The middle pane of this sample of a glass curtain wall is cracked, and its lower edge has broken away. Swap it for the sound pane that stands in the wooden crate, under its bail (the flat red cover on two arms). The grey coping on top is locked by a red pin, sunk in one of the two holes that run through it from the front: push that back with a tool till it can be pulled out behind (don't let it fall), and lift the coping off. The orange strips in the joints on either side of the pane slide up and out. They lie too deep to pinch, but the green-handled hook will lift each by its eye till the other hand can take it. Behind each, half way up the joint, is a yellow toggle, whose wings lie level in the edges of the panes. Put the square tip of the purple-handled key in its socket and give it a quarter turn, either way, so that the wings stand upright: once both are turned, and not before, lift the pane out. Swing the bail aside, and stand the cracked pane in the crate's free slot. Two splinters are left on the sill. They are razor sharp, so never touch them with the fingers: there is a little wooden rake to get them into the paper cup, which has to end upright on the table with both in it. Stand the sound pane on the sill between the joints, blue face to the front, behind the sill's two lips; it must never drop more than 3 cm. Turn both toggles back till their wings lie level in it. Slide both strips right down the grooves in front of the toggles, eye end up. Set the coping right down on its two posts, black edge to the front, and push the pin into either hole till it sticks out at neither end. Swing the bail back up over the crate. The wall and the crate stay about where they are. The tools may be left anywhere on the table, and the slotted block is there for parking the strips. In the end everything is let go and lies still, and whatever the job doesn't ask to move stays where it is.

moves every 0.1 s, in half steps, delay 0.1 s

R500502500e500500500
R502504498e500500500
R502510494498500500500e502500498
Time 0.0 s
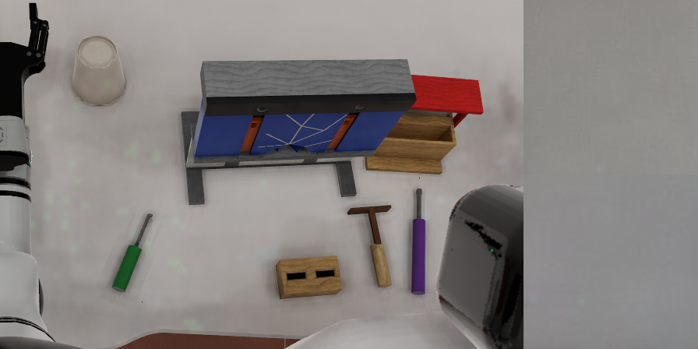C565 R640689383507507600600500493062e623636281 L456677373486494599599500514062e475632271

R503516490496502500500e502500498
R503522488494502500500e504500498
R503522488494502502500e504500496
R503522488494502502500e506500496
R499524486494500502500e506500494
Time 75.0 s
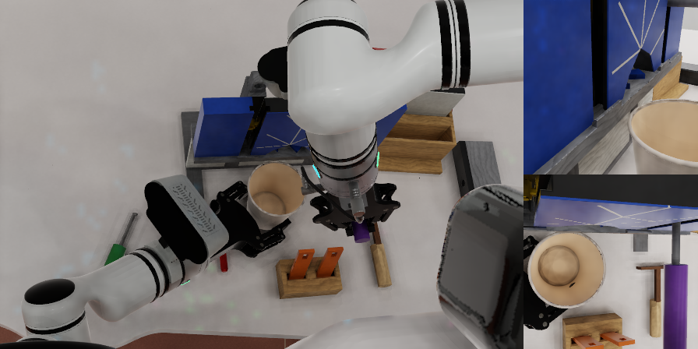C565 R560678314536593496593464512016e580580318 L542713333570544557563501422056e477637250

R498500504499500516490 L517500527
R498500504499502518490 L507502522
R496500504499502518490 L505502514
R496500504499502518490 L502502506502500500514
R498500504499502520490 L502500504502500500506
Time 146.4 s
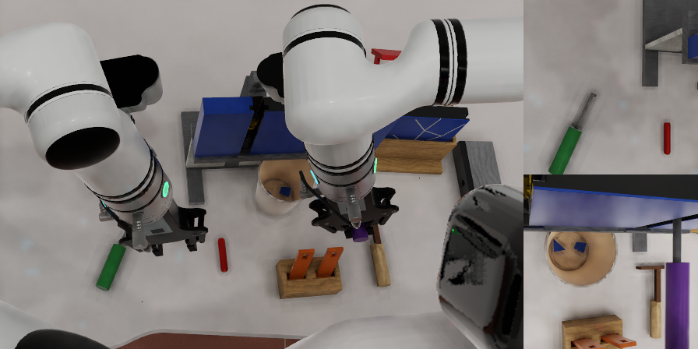C565 R560679314543590498590458510016e578589316 L509685308525597503596474513031e441584288

R504500502503500482490
R504500502503500490490e471494481
R504500502e490490497
R502498498500500504490
R502498494500500510490
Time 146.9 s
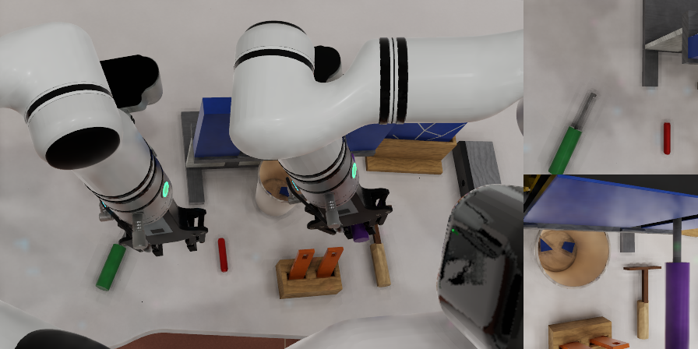C565 R561679314548588499587452510017e572589312 L509685308525597503596474513031e441584288

R505498480498500508490
R506500468
R522520469500504510490 L518502501496502504500
R539538474501508516490 L538502502494502506500
R554546493499510518490 L562502505490502506500
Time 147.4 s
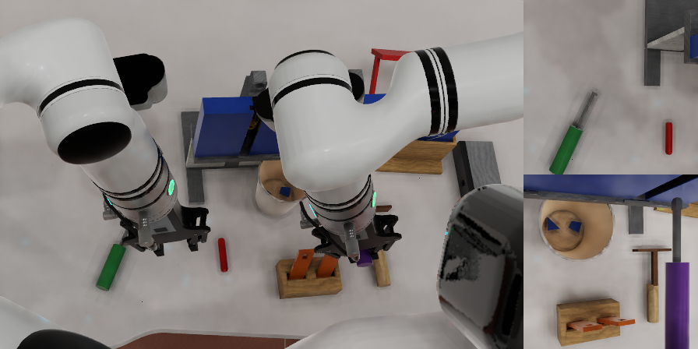C565 R564683307540592498592461508016e582589317 L512686308523597501596477513031e446585293

R554550505499510522490e604510531 L570504503488502509500
R553548509501512520490e603506523 L572502502488504509500e589506568
R553546509499512520490 L572504500488506509500e595502559
R553550509499512522490 L572504504489504511500
R555548509501512520490 L570502501489504511500
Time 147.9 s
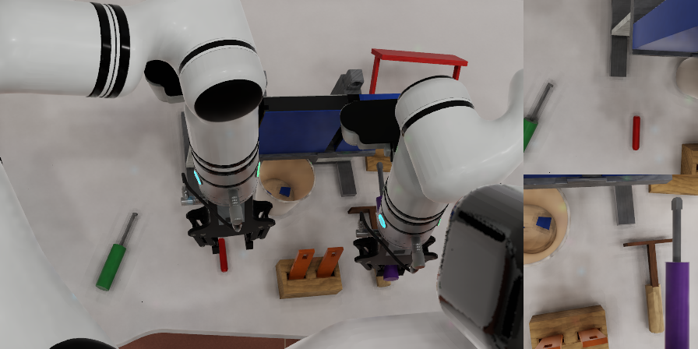C565 R576696308521598495598479500016e607593321 L528687310514599490598488514031e466588307

R550544508501512518490 L568502499488504509500
R546540506499510516490 L560504497490502506500
R540534504499508514490 L550504496490502506500
R534526502500508510490 L538502496492502506500
R528522503500506508490 L530502499494502504500
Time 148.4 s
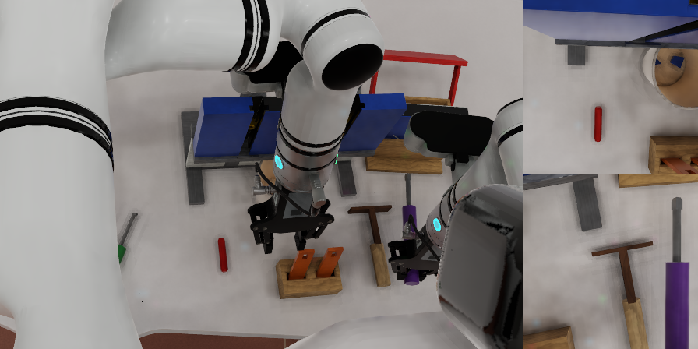C565 R585705309506600493600494493016e628596318 L542688311507598482599496514031e485590312

R522518503500504506490 L524502499496502504500
R520514501500504504490 L520502499
R518512501500502504490 L518500497496502502500
R516512501500502504490 L514500499
R516512501500504504490 L514500499
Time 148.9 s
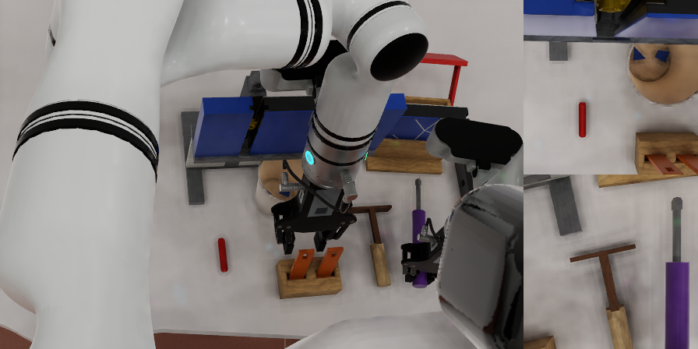C565 R589708309500600493600499491016e635597314 L546688311504598479599499513031e494591312

R516512501 L514502499498500502500
R516510501500502502490 L510502500
R510504502 L506500498
R508502502
R504502500
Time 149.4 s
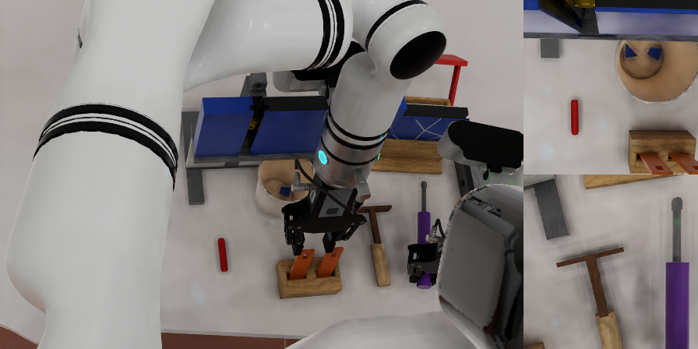C565 R591710310498600493599501489017e639598312 L548688310503597478599500513031e497591312

R504502500
R504502500
R504500498
R504500498
R504500498
R504502498
R504502498
R504502498
R504500498
R504500498
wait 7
R500512500 L500512504
R502522500 L500524506
R498526498 L502530502498502500500
R496524496498500500490 L504530496
R496516496498500500515 L504526492
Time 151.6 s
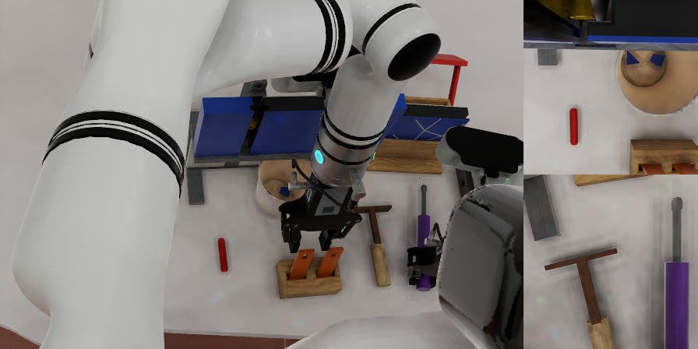C565 R592714310499600493599500489017e638600312 L548693312503597478599500513031e499593311

R496506498498500500515 L504524492
R498484500498498500512 L502516496500500500469
R498466502 L502508496500500500469
R498456506 L500504498500500500481
R500456506 L500502498500500500482
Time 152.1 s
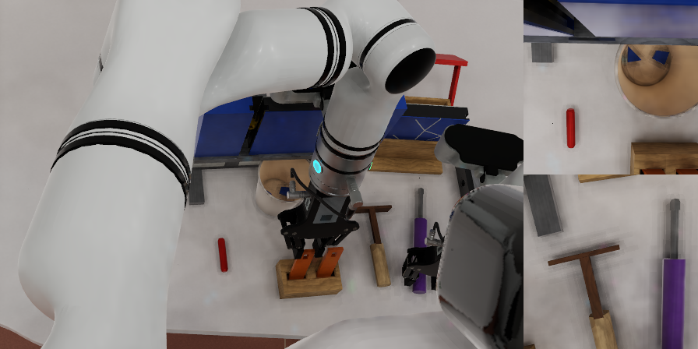C565 R591710309499600492599500490030e638598312 L549696311503597478599500513018e500595310

R500474506 L500492500500500500482
R500492504 L500482502
L500466506
L498458510
L491446518
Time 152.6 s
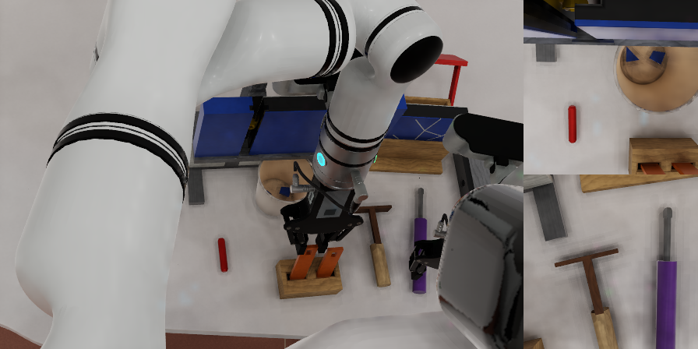C565 R592707310499600492599500490030e639595313 L549690312503597477599500513018e499592312

L483438525504500500490e481448515
L487458521e485458511
R488492501 L485458527506500500490
R478484501502498500500 L479448527508502502490
R472482501 L474442533510500502490
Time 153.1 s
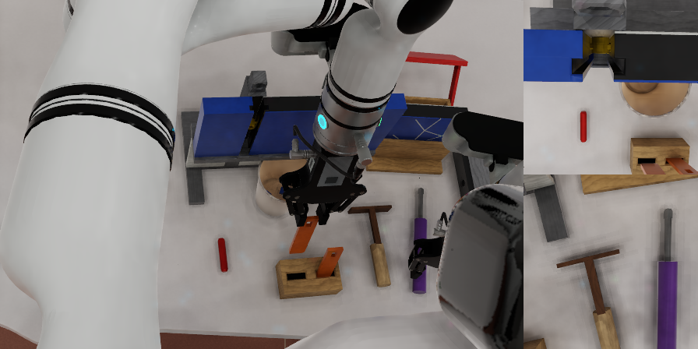C565 R590705310499600492599500489030e637594314 L545677318502598481599500513018e494582314

R452468500504490502500 L470430540510500502490
R430452501504488500500 L462418546510500502490
R424452500504486502500 L466422546512500501490
R436462499504486500500 L468434540510500502490
R446468499502490498500 L474440531508502502490
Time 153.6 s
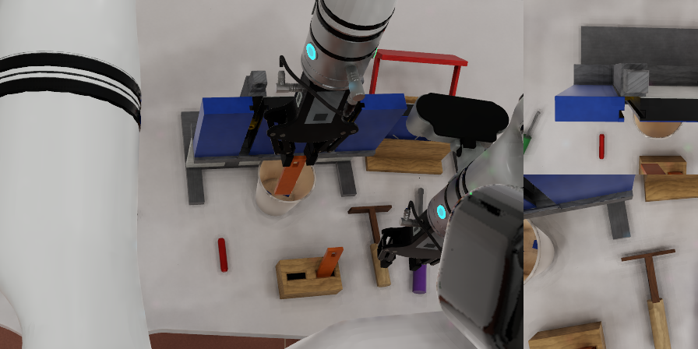C565 R576695310500600496600500498030e626592320 L537659327501599490599500513018e488570314

R444472501504488500500 L475444529508500502490
R450480502504488500500 L479450527506500502490
R458486500504490500500 L481460523506500502490
R466488502504490500500 L487468519
R472490499502492500500 L489474513504502500490
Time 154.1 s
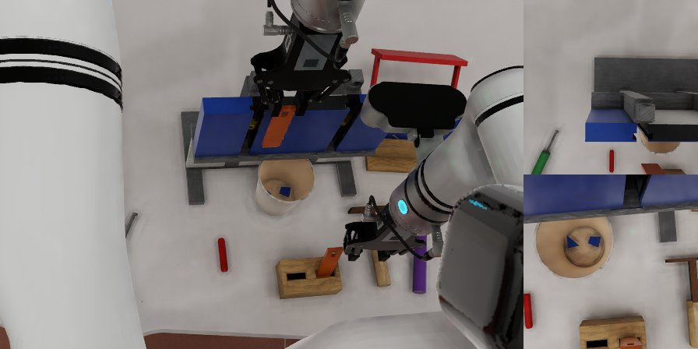C565 R564690311500600499600500506030e615589323 L532647334500600495599501513018e485563313

R478494501502494500500 L493480510
R482498501 L492484508
R484498501502496500500 L494486506
R486498501502494500500 L494486506502500500490
R486498501 L494488506
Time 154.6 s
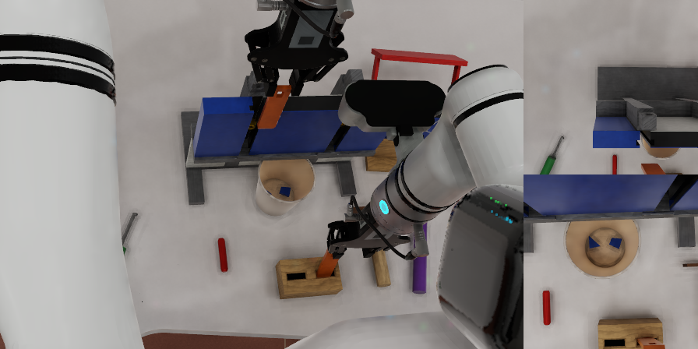C565 R560689311500600501599499510030e610589323 L530643336500600497599500513018e484560312

R486498501500496500500 L494488506
R490498500 L496490504502500500490
R494500500 L498494502
hold
hold
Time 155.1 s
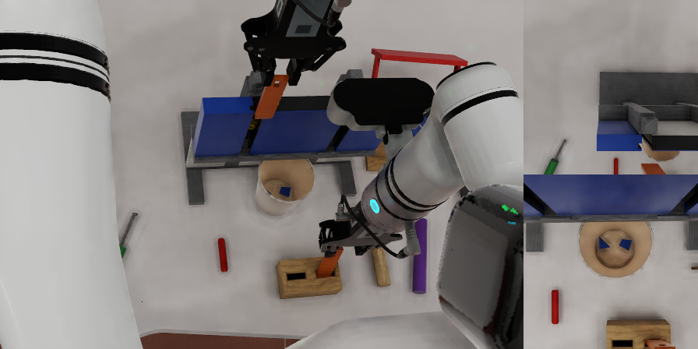C565 R558689311500600501599500512030e608589323 L529641337500600498599500513018e484559312

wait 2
R498510506 L501502512
R498520510 L497504524
R500516506 L497504518
R498516504502498500500 L498506508
R498518504 L498508506502500502490
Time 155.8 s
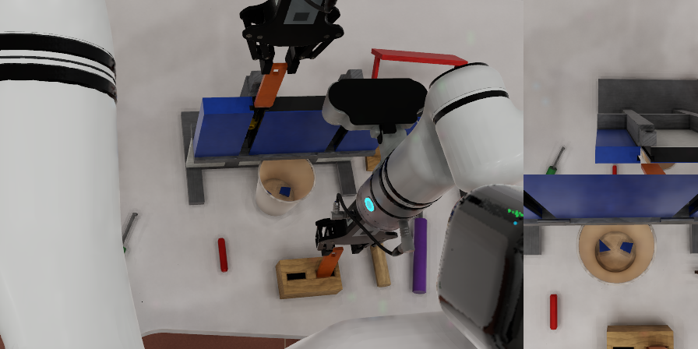C565 R557692313501600501599499513030e607591323 L529642340500600498599500513018e484560312

R500518502 L498510506
R500516502 L500510502
R500516502 L500512500
R500514500 L498512500
R500510498498500500470 L498512498
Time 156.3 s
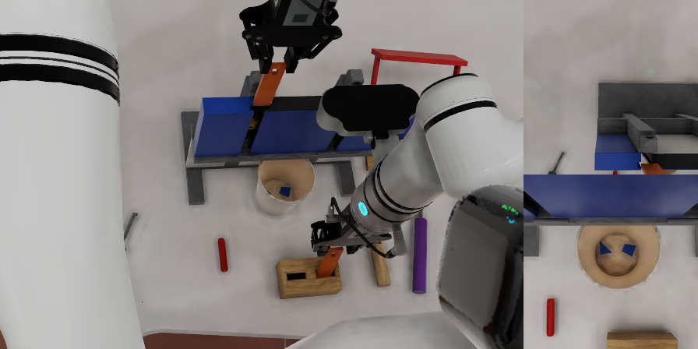C565 R557695313501600502599499513030e607593322 L529644341500600499599500513018e485560313

R500504500500500500470 L498512498
R500502500500502500483 L498508498
R500502498500500500483 L498506500
R502502498500500500483
hold
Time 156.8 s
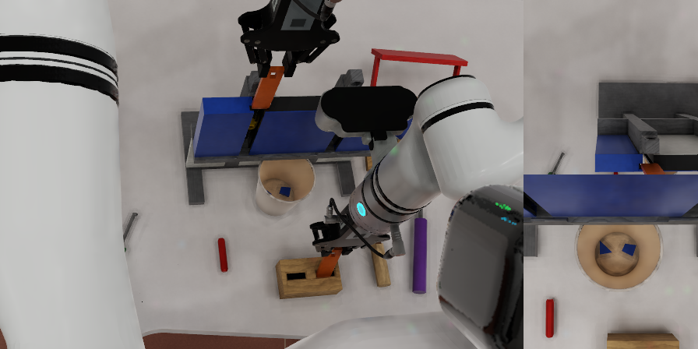C565 R557696313501600502599499513018e607593322 L529645341500600499599501513018e485562313

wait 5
L500518500
L500534500
L500550500
L500558500
L500554500
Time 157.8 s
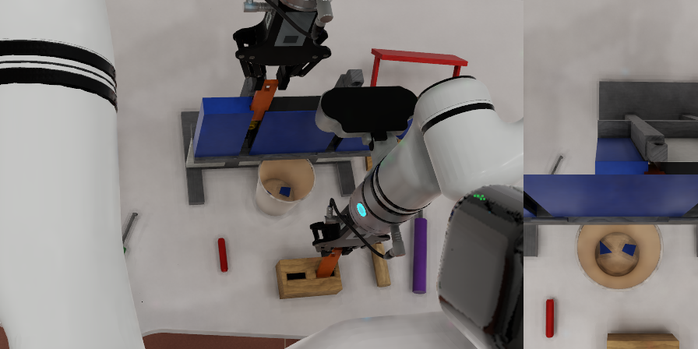C565 R557696313501600502599499513018e607593322 L529654341500600499599501513018e484566313

L502548500
L502536500
L502526500
L502512500500500498514
L500504500500500498509
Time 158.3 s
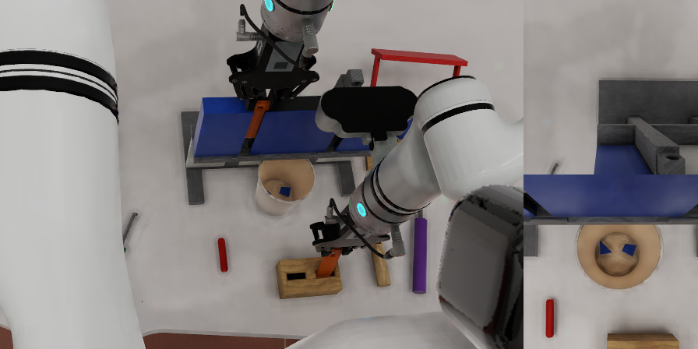C565 R557696313501600502599499513018e607593322 L529663341500600499599500513019e484570314

R500490502 L500476500500500500506
R500480504 L498452498
R498470508 L471458489
R500468510 L441476481
R500468510 L427486478
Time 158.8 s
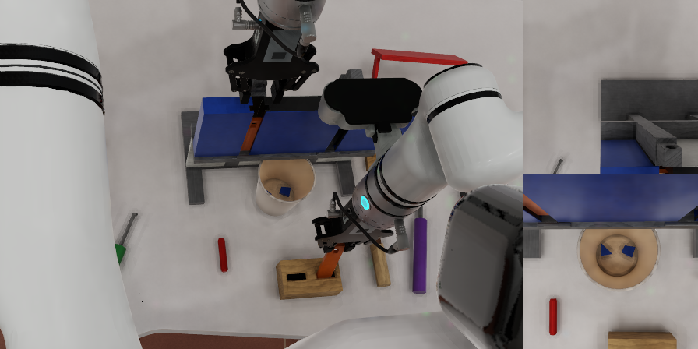C565 R557691314500600501599499513018e607590323 L524656339500600499599500512027e479568313

R501460516 L448512471500498500491
R499450522504500500490 L468538460500498500491
R499454524506500500490 L480544459500500500494
R499452526506500500490 L494548464
R500444532508500502490 L510554463
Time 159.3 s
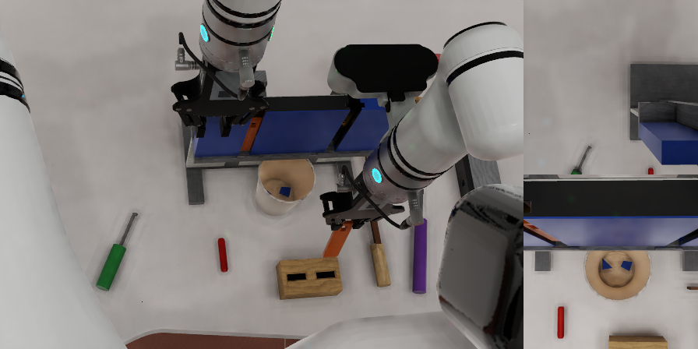C565 R557680318501600503599499513018e608583324 L515664331499600500599501513018e469569310

R500440538510500502490 L520560459
R503464524 L515536473
R501464524504500500490 L515536473e510510503
R499450528506500502490 L516548469e512518505
R498438540510500502490 L522556459
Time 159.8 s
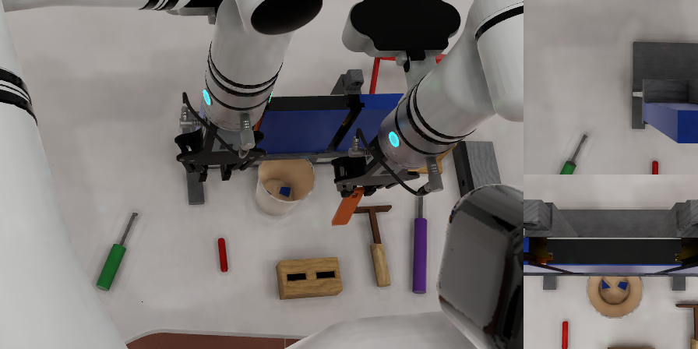C565 R556668325499600509599500513018e610575324 L519676323499600500599501513018e470575310

R501464524 L515534473
R499464524504502502490 L515536471
R501450528506502502490 L516548469
R500438540510502502490 L520560455
R499464524 L517534471
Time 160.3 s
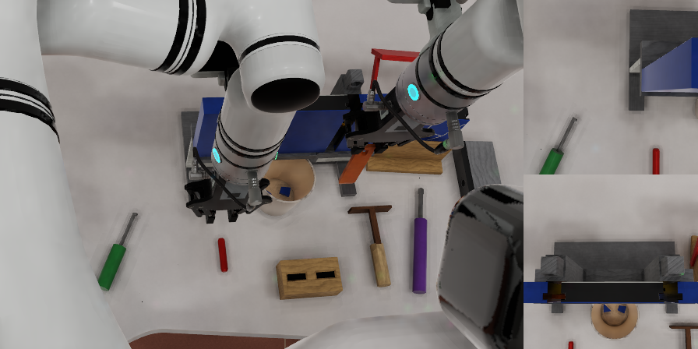C565 R556656332499599515599500513018e611568323 L522689316499600500599501513018e473583311

R499466522504500500490 L517532471
R501458524504500500490 L515540473
R499456528506502502490 L514542467e507552490
R501464522506500502490 L513534475e503550488
R499472516 L507528478
